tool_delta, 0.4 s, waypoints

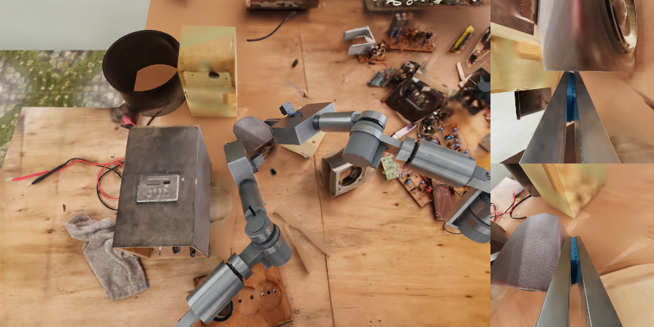R 64 715 420, -60 70 39, 73 27 63, 0. L -24 725 345, -15 58 80, 32 79 -52, 0. Base. Camera 803, -1 92 39, 100 1 0

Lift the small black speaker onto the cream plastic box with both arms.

R499497501501499500500 L505498502500502500500 B500500500
